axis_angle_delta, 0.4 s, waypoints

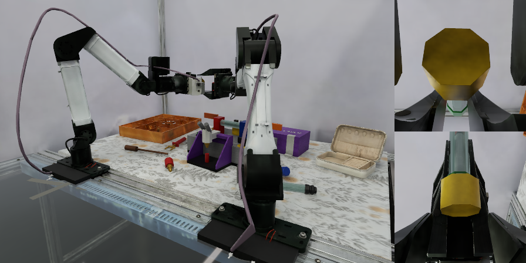R 390 84 267, 23 97 0, 0 0 -100, 57. L 425 145 266, 95 -30 -1, -1 1 -100, 21. Camera -482 -471 350, 81 53 -26, 55 -84 -1

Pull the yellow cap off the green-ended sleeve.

right position: 1.1 1.6 0.0; rotation: 0.16 0.03 -0.99 2.2; gripper: 5.7
left position: 0.0 0.0 0.0; gripper: 0.0
